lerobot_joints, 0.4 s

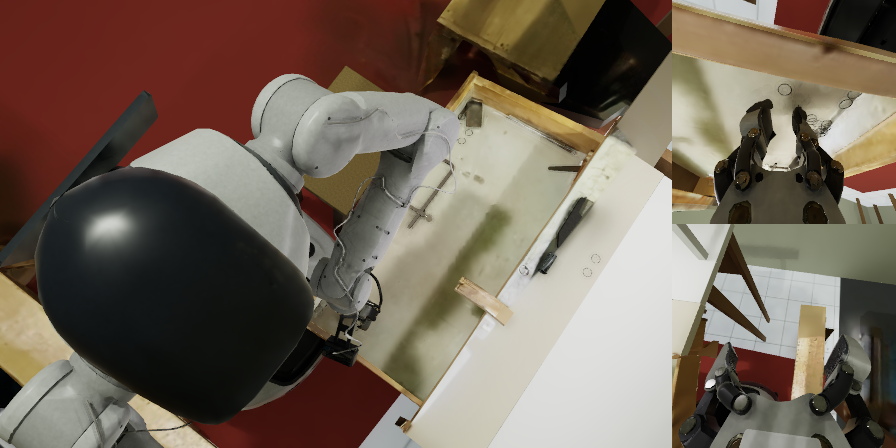R joints -89 -74 91 -126 -74 0 62, 461 -247 302, 82 12 -57, 16 -99 2, 120. L joints 56 -51 1 -109 73 10 -67, 203 128 42, 23 -3 -97, -94 -26 -22, 25. Camera 220 23 1371, -13 17 -98, 79 61 0
{"right_j1.pos": -88.7, "right_j2.pos": -73.9, "right_j3.pos": 91.1, "right_j4.pos": -126.2, "right_j5.pos": -74.4, "right_j6.pos": -0.1, "right_j7.pos": 62.5, "right_grip.pos": 100, "left_j1.pos": 55.8, "left_j2.pos": -51.0, "left_j3.pos": 0.7, "left_j4.pos": -109.2, "left_j5.pos": 73.4, "left_j6.pos": 10.3, "left_j7.pos": -67.2, "left_grip.pos": 21}

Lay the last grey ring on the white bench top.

{"right_j1.pos": -88.7, "right_j2.pos": -73.9, "right_j3.pos": 91.1, "right_j4.pos": -126.2, "right_j5.pos": -74.4, "right_j6.pos": -0.1, "right_j7.pos": 62.5, "right_grip.pos": 100, "left_j1.pos": 55.7, "left_j2.pos": -56.4, "left_j3.pos": 0.7, "left_j4.pos": -104.2, "left_j5.pos": 73.1, "left_j6.pos": 10.2, "left_j7.pos": -67.2, "left_grip.pos": 20}
